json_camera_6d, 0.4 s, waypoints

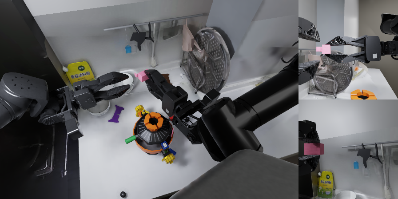R -7 -82 568, -60 -64 48, -4 63 78, 25. L -77 -59 556, 92 -32 22, 0 56 83, 43. Camera 766, 0 -56 -83
{"right": {"position": [-0.007, -0.082, 0.568], "rotation": [0.798, -0.446, 0.405, -0.045, 0.627, 0.778], "gripper": 0.025}, "left": {"position": [-0.077, -0.059, 0.556], "rotation": [0.388, 0.762, -0.518, 0.001, 0.562, 0.827], "gripper": 0.043}}

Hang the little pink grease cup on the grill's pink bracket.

{"right": {"position": [-0.009, -0.079, 0.571], "rotation": [0.795, -0.499, 0.344, 0.000, 0.568, 0.823], "gripper": 0.000}, "left": {"position": [-0.076, -0.059, 0.556], "rotation": [0.388, 0.763, -0.517, 0.000, 0.561, 0.828], "gripper": 0.042}}
